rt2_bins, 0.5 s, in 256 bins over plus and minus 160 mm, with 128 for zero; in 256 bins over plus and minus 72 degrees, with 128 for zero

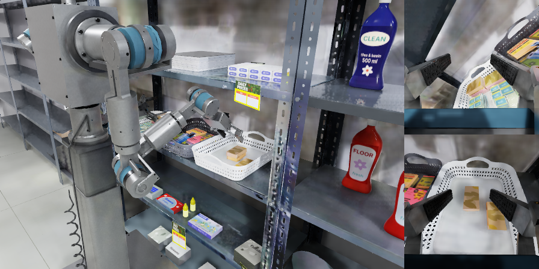R 503 -265 107, 74 12 -66, 16 -99 0, 79. L 457 185 166, 99 16 -5, 7 -67 -74, 84. Camera -352 -954 551, 65 67 -37, 72 -69 1

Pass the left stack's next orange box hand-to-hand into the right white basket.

0 128 128 128 128 128 128 36 156 217 128 101 133 174 20
